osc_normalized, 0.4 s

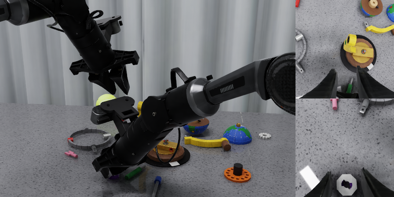R 326 72 20, 42 50 -76, 77 -64 0, 34. L 394 70 174, 47 -31 -83, -21 -95 23, 23. Camera -311 -83 391, 94 12 -32, 13 -99 0

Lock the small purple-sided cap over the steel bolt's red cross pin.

[0.000, -0.002, 0.000, 0.005, -0.005, -0.001, 0.61, 0.000, 0.000, 0.000, 0.000, 0.000, 0.000, 0.53]
